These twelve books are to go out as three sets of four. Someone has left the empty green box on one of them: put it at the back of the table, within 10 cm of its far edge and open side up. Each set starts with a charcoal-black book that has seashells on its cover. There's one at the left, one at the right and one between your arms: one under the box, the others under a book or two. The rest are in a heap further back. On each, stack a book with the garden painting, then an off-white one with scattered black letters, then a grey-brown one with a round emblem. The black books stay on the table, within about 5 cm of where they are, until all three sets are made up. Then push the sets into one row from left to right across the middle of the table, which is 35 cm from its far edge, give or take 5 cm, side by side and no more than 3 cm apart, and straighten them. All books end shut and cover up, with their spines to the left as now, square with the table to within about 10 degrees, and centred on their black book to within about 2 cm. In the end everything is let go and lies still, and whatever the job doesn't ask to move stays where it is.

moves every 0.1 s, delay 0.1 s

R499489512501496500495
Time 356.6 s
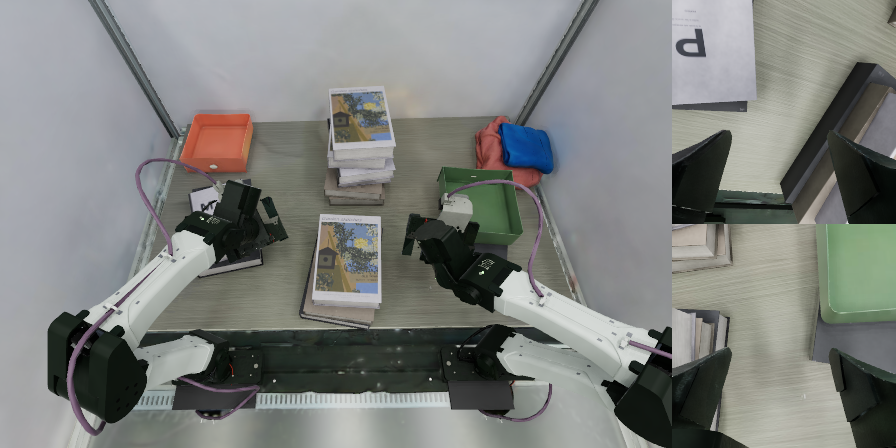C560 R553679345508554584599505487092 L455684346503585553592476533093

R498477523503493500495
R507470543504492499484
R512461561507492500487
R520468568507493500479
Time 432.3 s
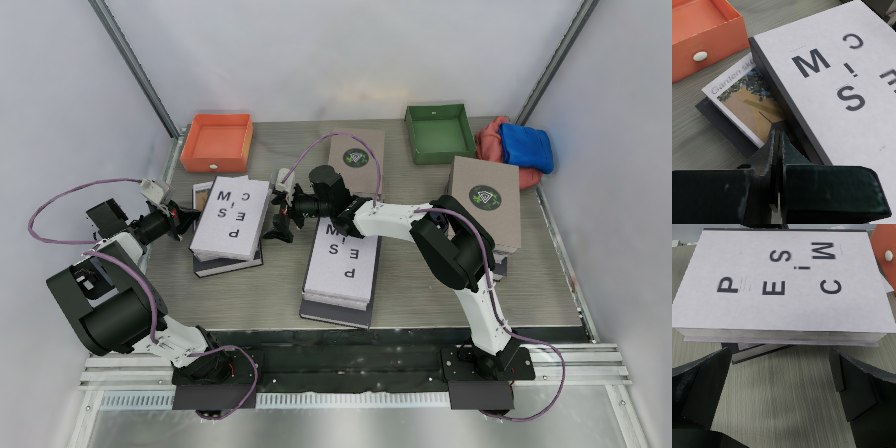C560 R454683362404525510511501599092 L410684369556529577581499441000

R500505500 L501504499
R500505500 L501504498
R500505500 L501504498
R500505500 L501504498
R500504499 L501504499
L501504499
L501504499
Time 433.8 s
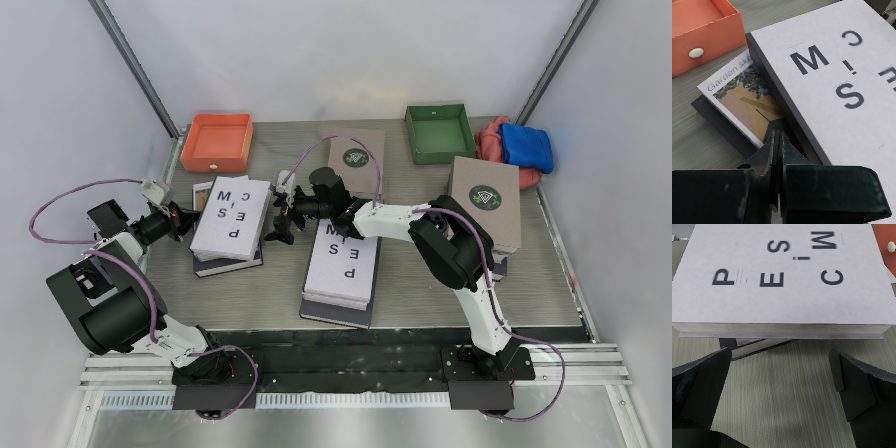C560 R455685362404526511512502599092 L410685368557530577581498441000

R495499501 L509504500498503501500
R486489501503502503500 L512501502497505502500
R478480501506502506500 L513498504497507502500
R473470499508500509500 L520496501495508498500
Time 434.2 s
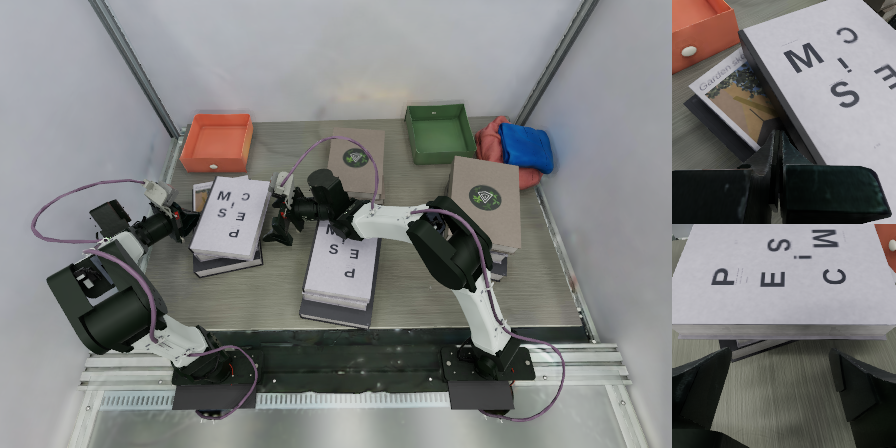C560 R453686361404527512513502599092 L412686367559531575579496439000

R470459497510499512500 L525495497495509493500
R476451499511496515500 L532498487492509486500
R477442498513492518500 L541500480490509480500
R475439499515488518500 L537493483493508481500
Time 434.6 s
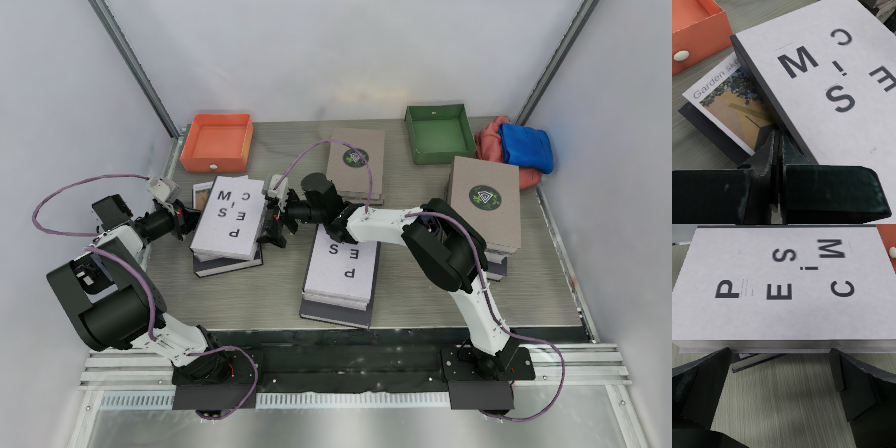C560 R450686361404526514514501599092 L413685368560533572577497437000

R473437500517484519500 L533486484497506482500
R471440500516480519500 L530485485497504483500
R470443499516478518500 L529485486498503483500
R470445499515478518500 L529485487498504484500
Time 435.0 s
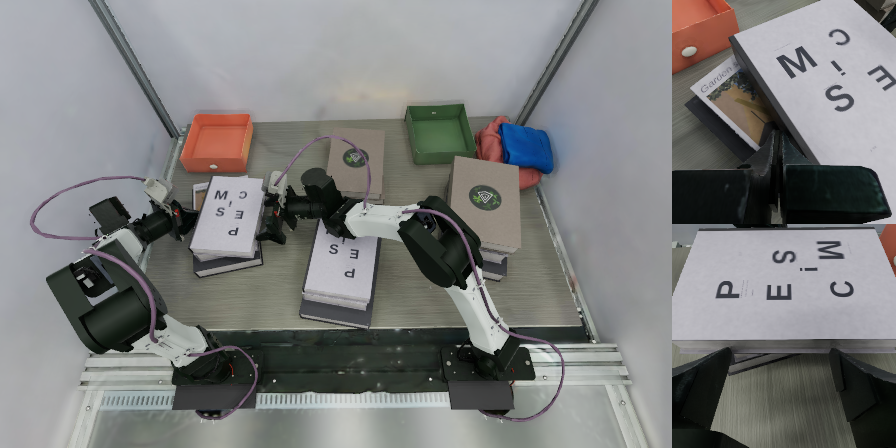C560 R449686362403523509509501600092 L412685368558533575580496440000

R470448496515477517500 L530488488498504484500
R470450494514477517500 L530489488498505484500
R470452492513477516500 L531490489499505484500
R470453490512477516500 L531490489499506485500
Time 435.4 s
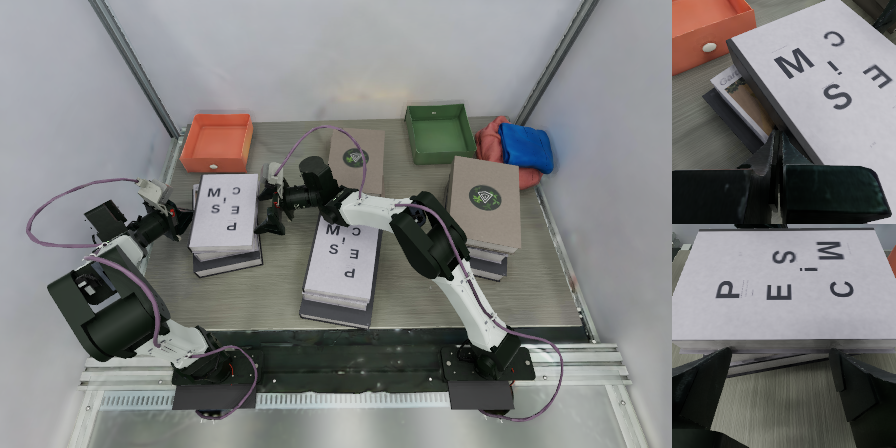C560 R445686368402518495495502600092 L408683368550531580585498447000

R470455487511477515500 L532490490500506485500
R472457485510479514500 L534490490500508485500
R473458482509481513500 L536492489500509485500
R476459479509485512500 L539493489499511485500
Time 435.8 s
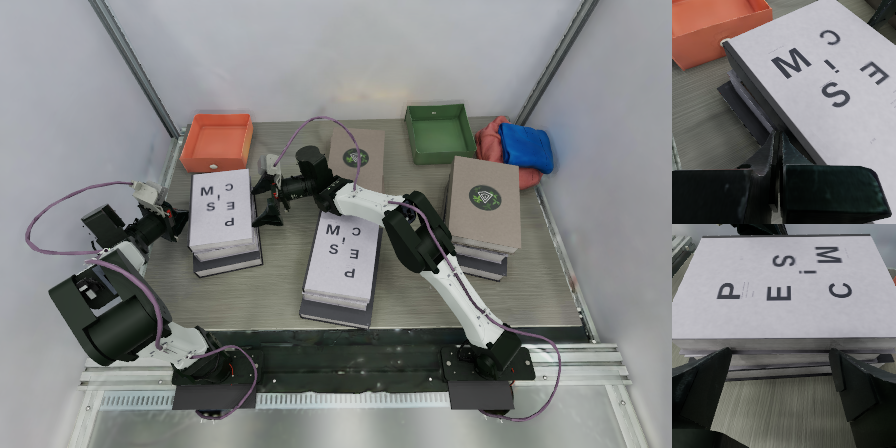C560 R442686372402513484484501599092 L405684368544530585589498454000

R478459477510488512500 L541495489498513485500
R480463476509490510500 L541497490498513485500
R481466477508491510500 L540500490497513485500
R483472478507491508500 L538502491496512485500
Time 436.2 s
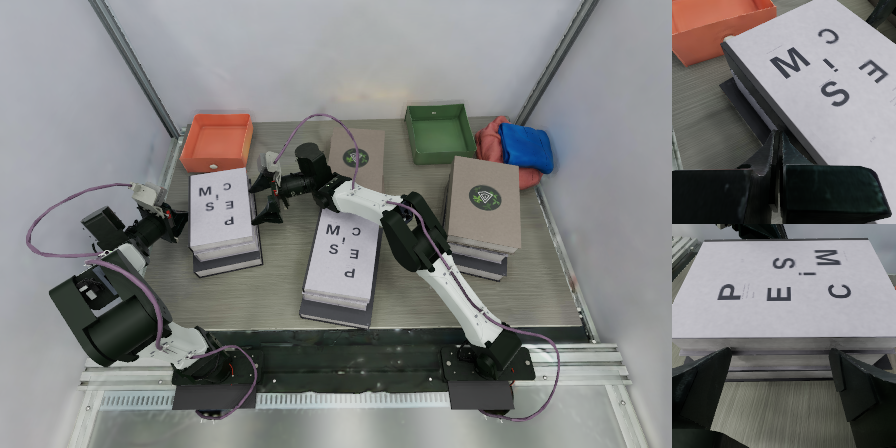C560 R442686373403512480480501598092 L404684368543530585590498456000

R484478478506491507500 L536504491496511486500
R487483481505492506500 L531505492496509487500
R490488485504493505500 L527507493496507489500
R498491492503494503500 L514506495496503493500
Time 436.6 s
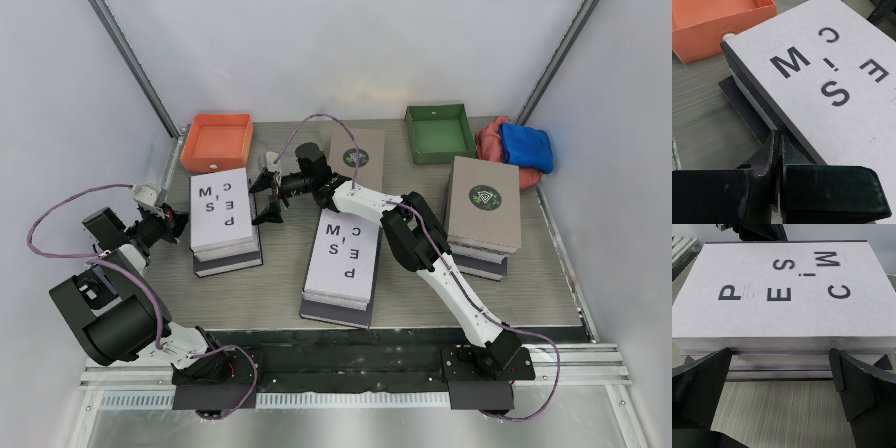C560 R442686373403512480480501598092 L404685368542530585590497456000

R505495499502495502500 L501506497496498497500
R519492507502494502500 L488496497498492502500
R532490515502492502500 L475486497500486506500
R542486528503493501500 L479462505504486509500
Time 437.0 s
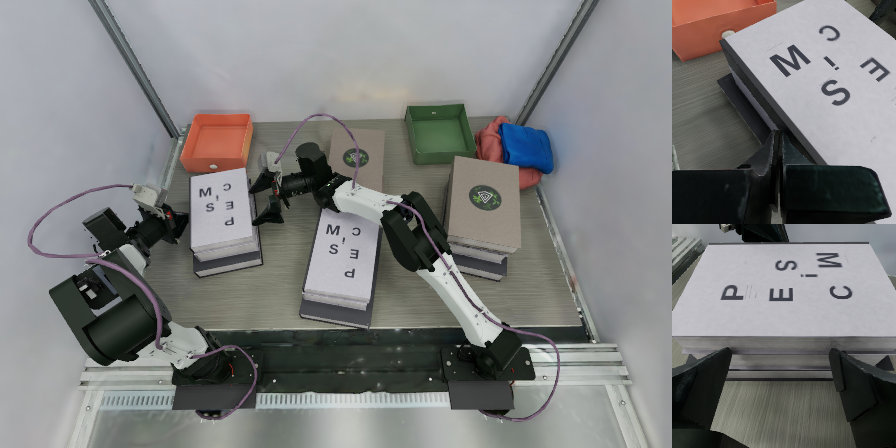C560 R442685373403511478478501597092 L404685367541531585590496458000

R550483542504497501500 L485439514508488511500
R554480551505501499500 L508433528508497509500
R555483550505504498500 L524436541507504506500
R559476542505505497500 L544454550503512502500
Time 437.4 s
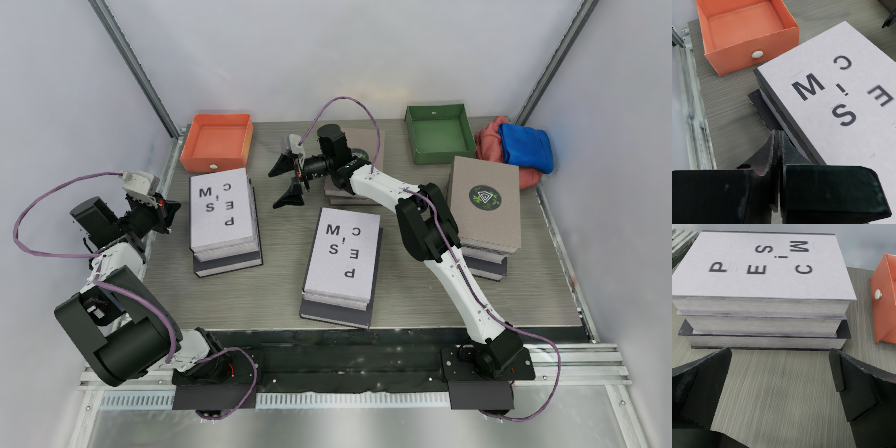C560 R454683384403511478478499598092 L401674369532530590593506464000

R564469535505505497500 L554472552500515499500
R569472528503505496500 L562489553497519497500
R573469524503505496500 L567497552496521497500
R574463520504505497500 L569499550498521498500
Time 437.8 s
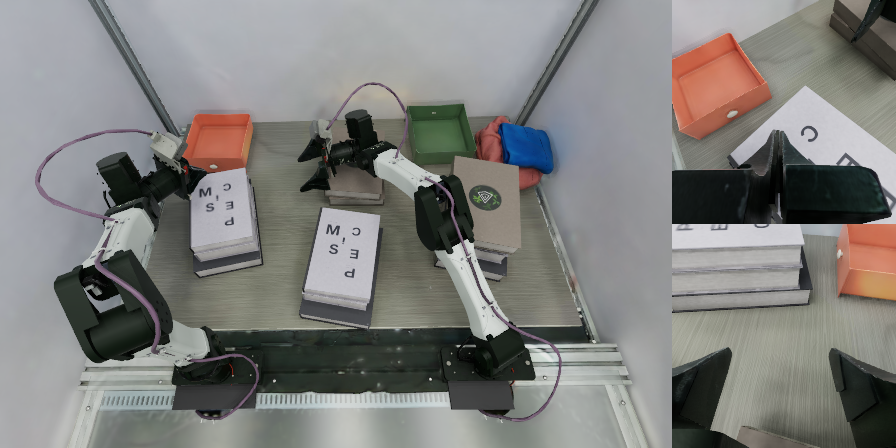C560 R475684400402517489489499599092 L421664387552528580582509444000

R574463516504505497500 L570499549499521499500
R574468512503505497500 L572502546500521499500
R574473509503505496500 L572505545501521498500
R574472509504505497500 L572511542501521498500
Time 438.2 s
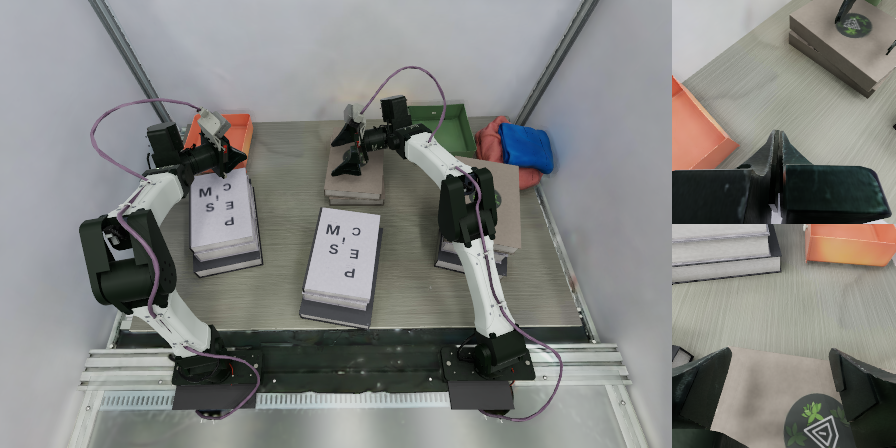C560 R497681409403523499499498600092 L443668403570530565567504426000

R574467509506505498500 L573516539501521498500
R573479510505505498500 L572521536501520498500
R571491510504505498500 L572524533501520497500
R565502507503504498500 L568526528502518498500
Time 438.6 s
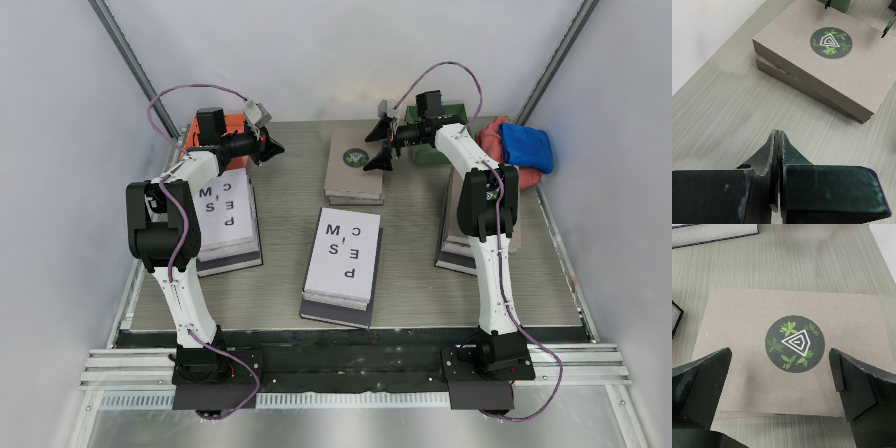C560 R518683414404528508508498600092 L463676414581530550552501415000

R559513504502503498500 L563527525502516498500
R542524503500502495500 L550526519502510501500
R528533503499502492500 L539525517502505504500
R504535496496500491500 L528525507501501506500
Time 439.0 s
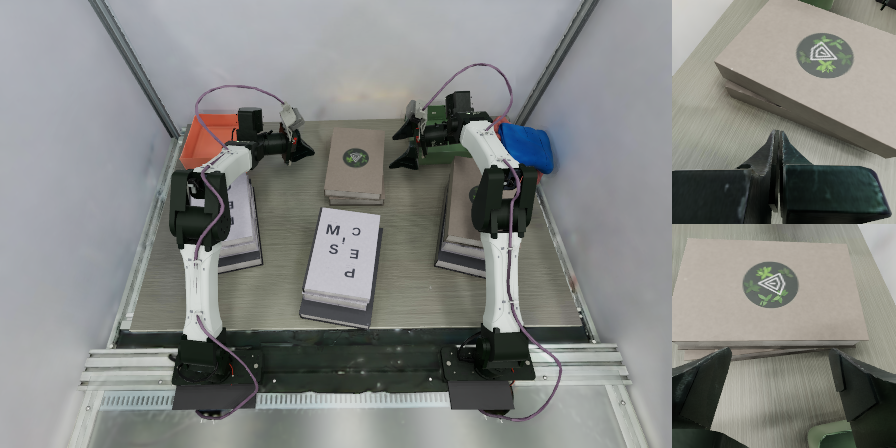C560 R539687419407533516515494599092 L484690422589530534536499407000

R487533490494499491500 L520526502500498508500
R482520490495498494500 L515519500500497507500
R481513490496497496500 L513513500501497506500
R490506494498498498500 L509509500501498504500
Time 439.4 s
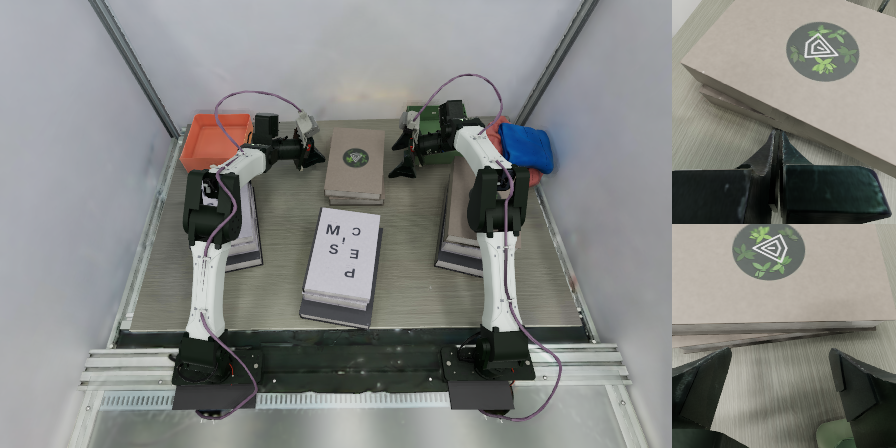C560 R537697418410542515515496599092 L491697422588535532534499406000

R499502497 L505508501500498503500
R502500496497500500500 L497506502
R503500494496500501500 L491504503500498500500
R502499494496500501500 L492503503
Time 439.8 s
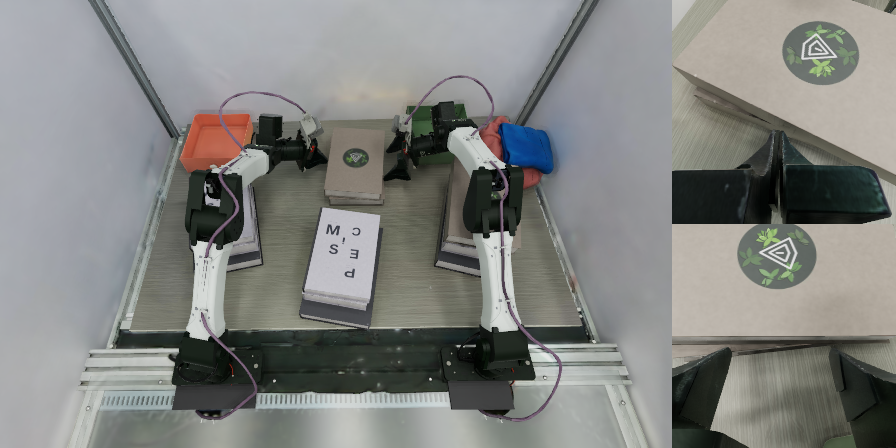C560 R534699417411544514513496599092 L492698421587536532534500406000

R502499494496500501500 L495503502
R502499494496500501500 L497502502
R502499494496500502500 L499501502
R502499494496499502500
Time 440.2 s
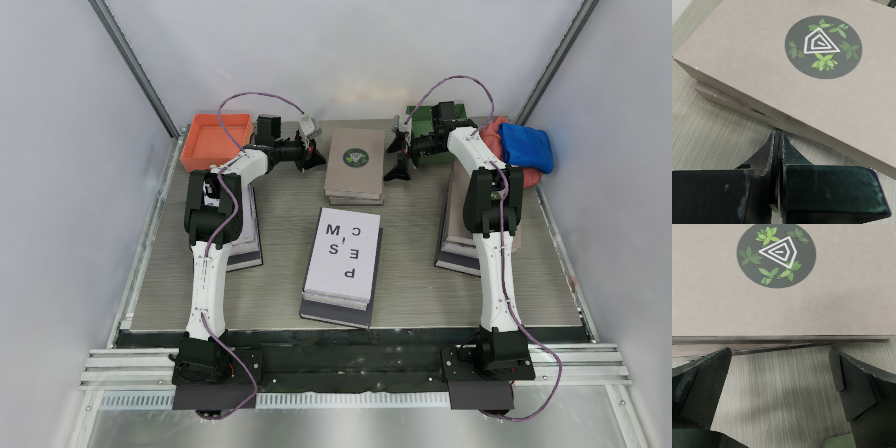C560 R534699417411544514514496599092 L491698422587537532535499406000

R502499494496499502500
R502498494496499502500
R502497495497499502500
R502494496 L500499502
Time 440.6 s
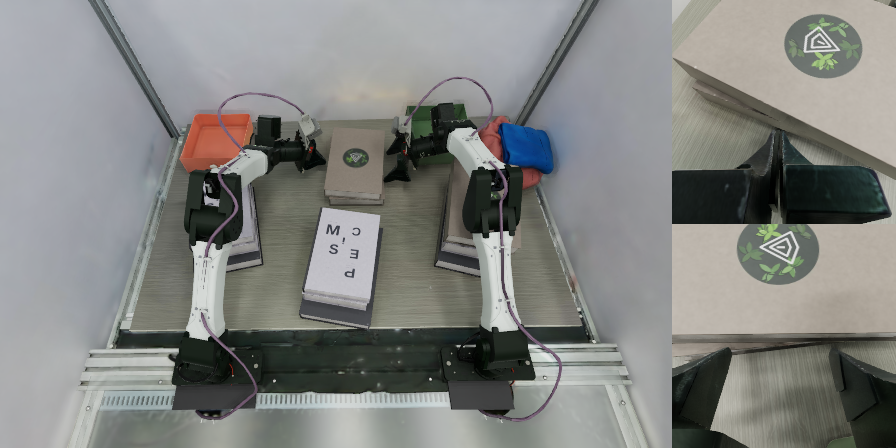C560 R534700417411544513514498599092 L491699421587537532535499406000

R502493496 L500499502
R502492497 L500499502
R502493497
R502493497
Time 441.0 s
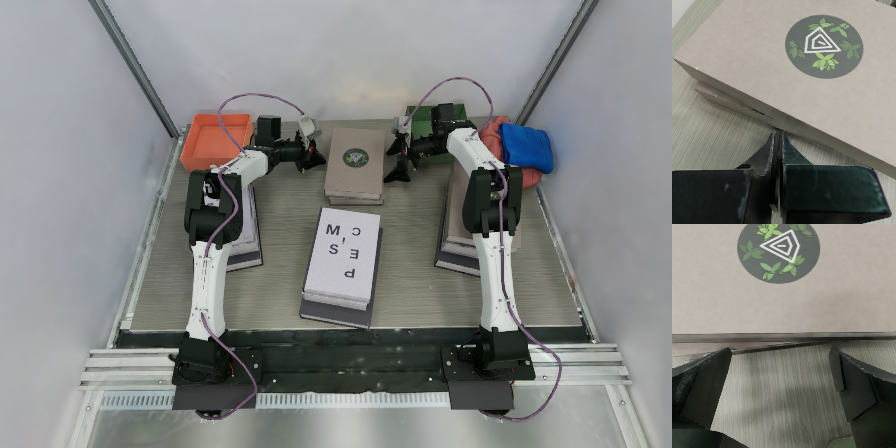C560 R534700417411544513514498599092 L491699422587536533535500406000

R497493497499499503500 L506500500500500501500
R493494497499498503500 L512502498499499502500
R484489494499496506500 L520501494499501501500
R478483491499494509500 L526501491498502500500
R467478486499491512500 L537498482497507497500
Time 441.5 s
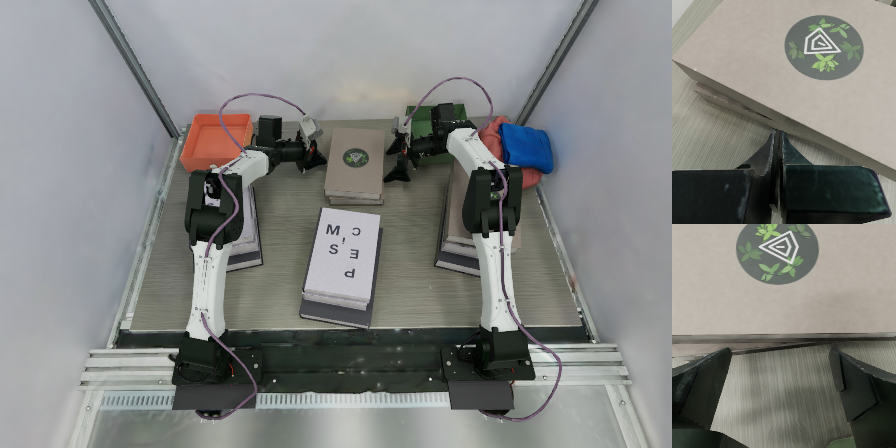C560 R534700417411544513514498599092 L492699421587537532535500406000

R459474482500488514500 L543495476496510496500
R455468481501486516500 L547488471497514493500
R449460478503484519500 L554481467498517491500
R447438477506483521500 L550457468503516490500
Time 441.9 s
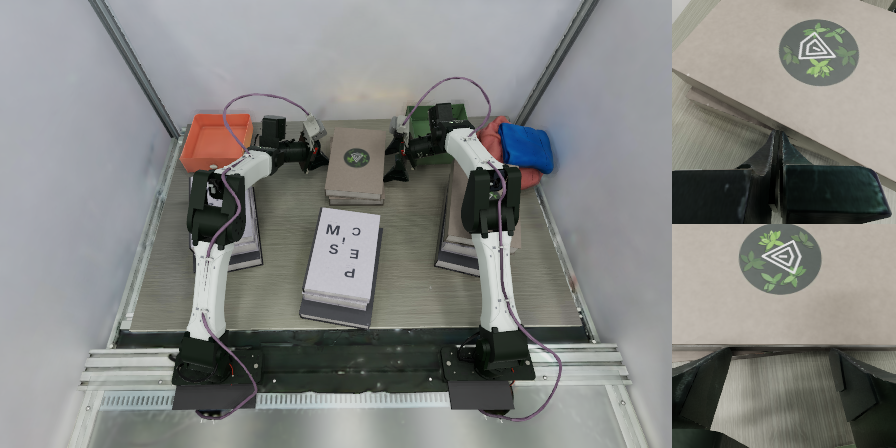C560 R533700417411543513513498599092 L494699421587537532535500406000

R446416475509483523500 L547433469507516489500
R441403473510482524500 L539421466508515488500
R436390470511481525500 L532408463509514488500
R426380465513479525500 L518399456509513488500
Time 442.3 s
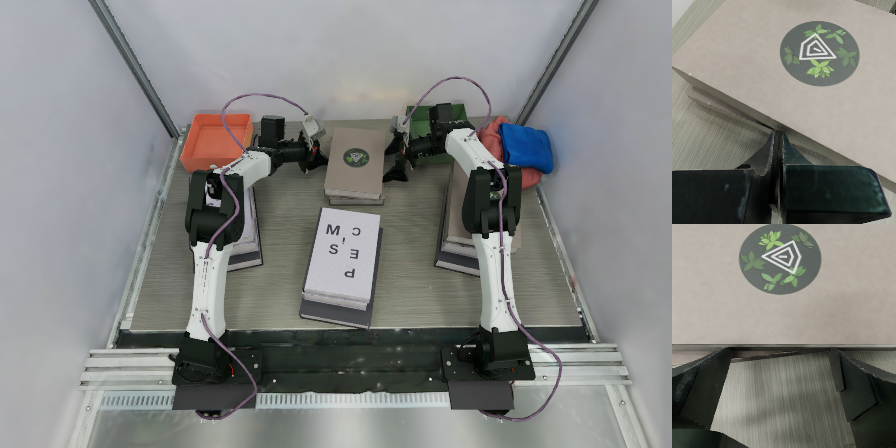C560 R532698416410542512513500599092 L493696420587536534536500407000

R418377460513478525500 L508396451509512487500
R410381452512477524500 L497405443508511488500
R405388446511476523500 L490416438506511488500
R403398442510477521500 L485429435505510489500
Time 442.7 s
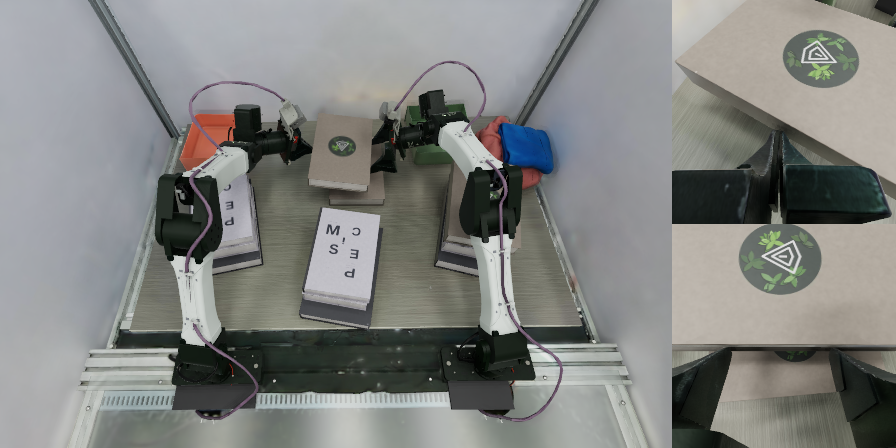C560 R519683412407535509510499600092 L480678415584532543544505410000

R404405442510478519500 L482438435505510489500
R405408439511478518500 L482445434505510489500
R406408437512478517500 L481449435506509490500
R407410435513479516500 L481454434507509490500
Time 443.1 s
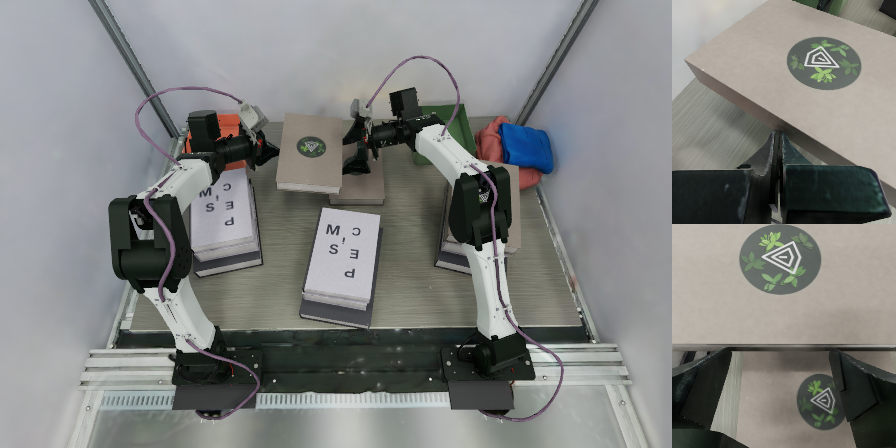C560 R498674404404529502502501600092 L460668404579530554555505417000

R409412432513480516500 L480459434508508490500
R408422433513481516500 L480465434507507490500
R407430434512482516500 L479470436507506490500
R408427434513482518500 L480475437506505491500
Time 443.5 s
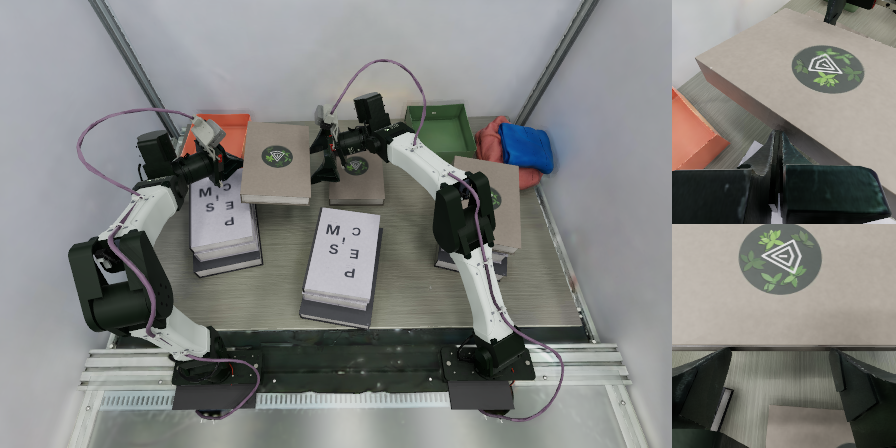C560 R480671394404527494495503600092 L442662391571527565566507425000

R409425433514482520500 L480480438506505490500
R410430434514482521500 L480488441505503491500
R412440434514482521500 L482494445504503490500
R422459439513482519500 L492510456501505489500
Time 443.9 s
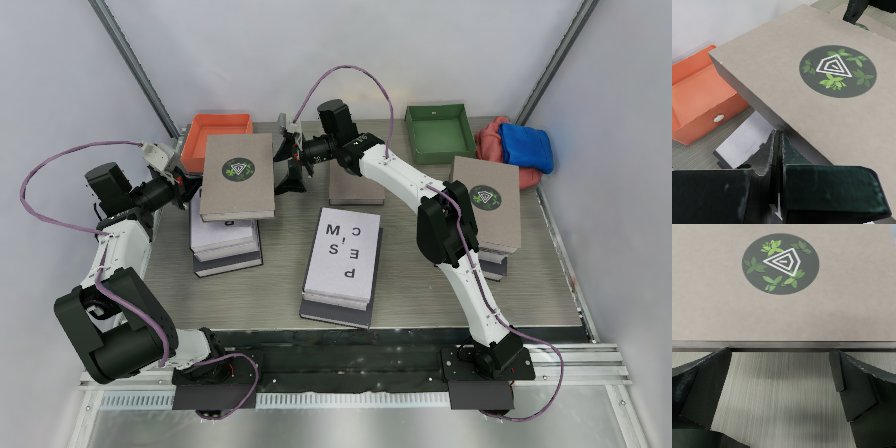C560 R457664381403522488488500599092 L418660375555522580581508442000

R431475444512483517500 L501521466499508488500
R449490454511485513500 L516522478498511489500
R462498460510486510500 L526519487497513490500
R471489466510488509500 L534508491498515490500
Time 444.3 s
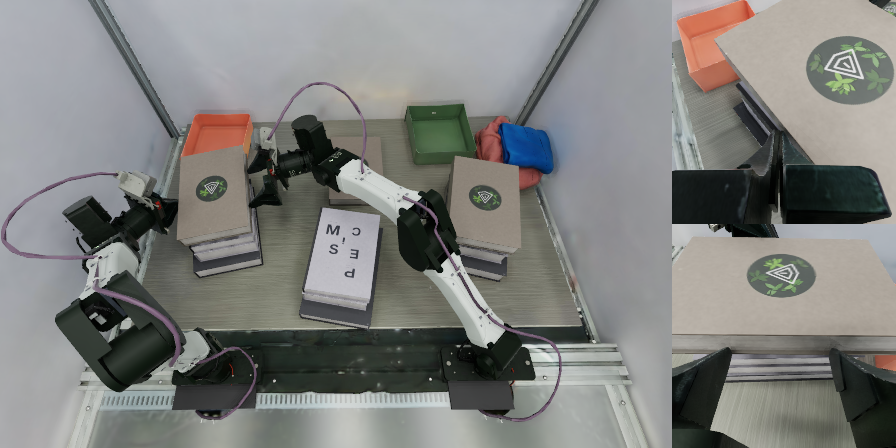C560 R444669375403518483483498598092 L405671367543525587589503455000

R475481468510489510500 L536501492498515490500
R476482469510489510500 L535500493499514491500
R477486469509489509500 L533503494500513492500
R479491472508490507500 L529507495499512492500
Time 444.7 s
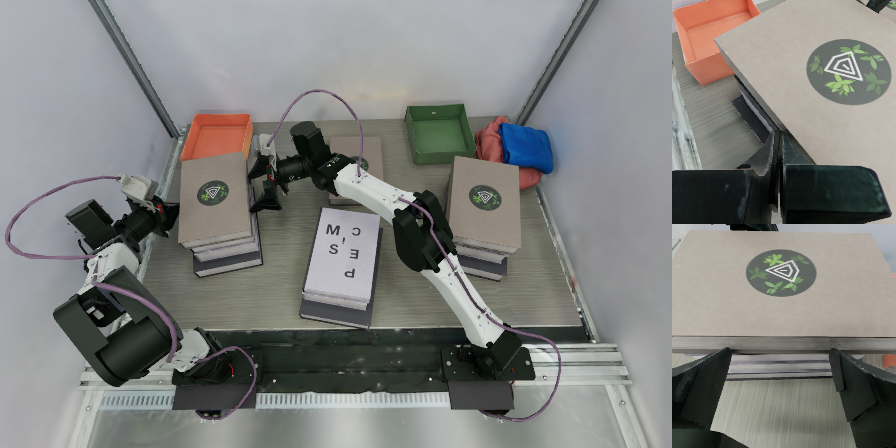C560 R443673375403519483482499598092 L404673367543527586589503455000

R481494475507491506500 L526511495499510493500
R492494484505492505500 L514507498499505497500
R503494492503492504500 L501504500500500501500
R518486499501492503500 L489496497499494504514
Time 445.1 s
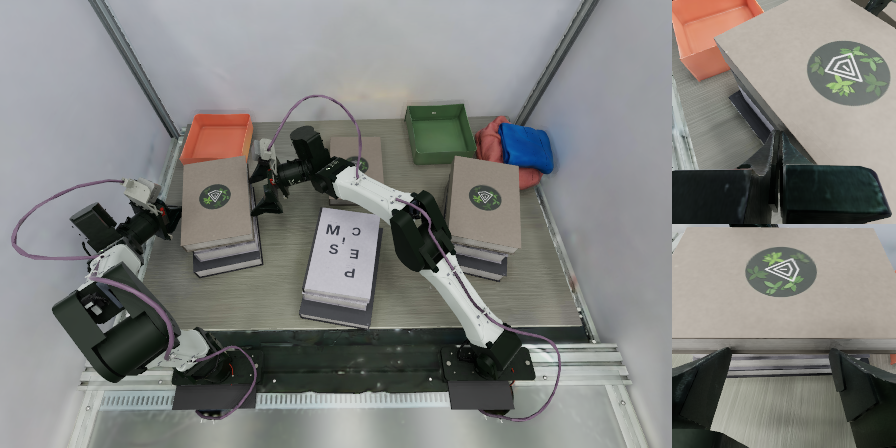C560 R443677375404520483482500598092 L404676367543527586589503455000

R532480506499492502500 L477489495499488507505
R546476515498496500495 L479467500501486509507
R556472524496501498495 L486445506503488511500
R561473534494509495486 L507434519503496512513
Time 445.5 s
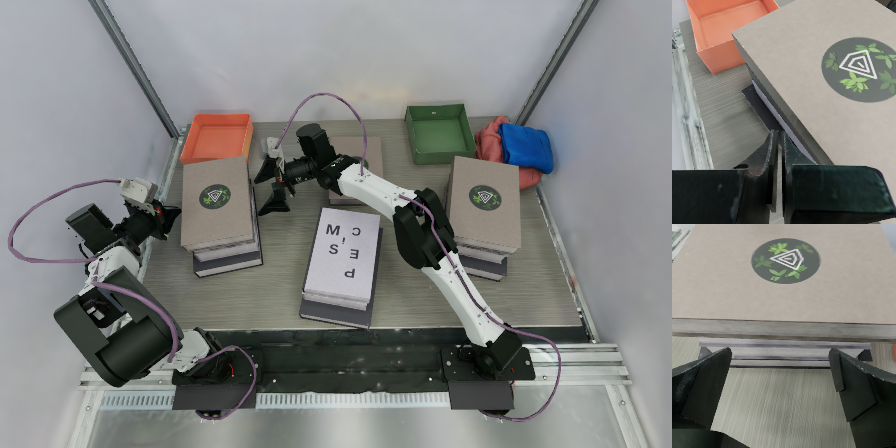C560 R449678376404520479479503598090 L400674366535529589592507461004

R560471538494515493489 L522433529502504511510
R559472535494517493482 L545453538497513507517
R559478534493518491489 L555473541493517505511
R561483532492519491483 L562493544490521504517
